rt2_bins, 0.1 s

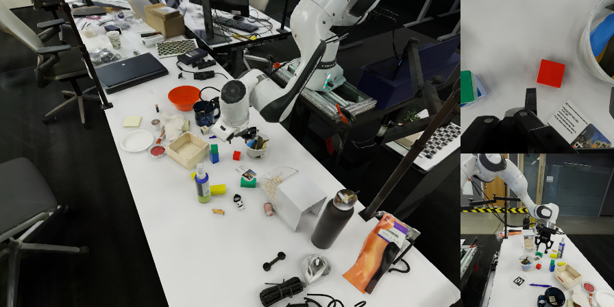R 534 171 133, -23 -32 -92, -88 48 5, 58. Camera 907 817 848, -32 -61 -73, -88 47 0

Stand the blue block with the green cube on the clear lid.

0 135 129 123 120 129 140 87
